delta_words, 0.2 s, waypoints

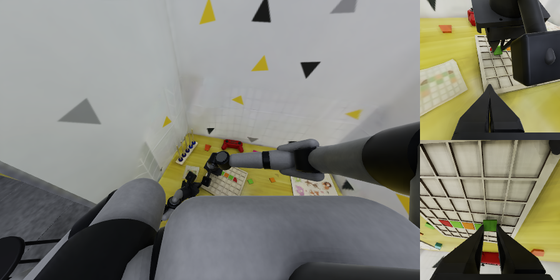R 43 637 349, 23 96 14, -85 13 50, 23. L -54 643 276, 64 49 59, 73 -14 -67, 0. Base. Camera 664, 0 72 69, 100 0 0

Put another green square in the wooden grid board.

R down 2 near 2 tipaway 0 close 5 L right 1 down 1 near 2 tipnear 1 B500500500
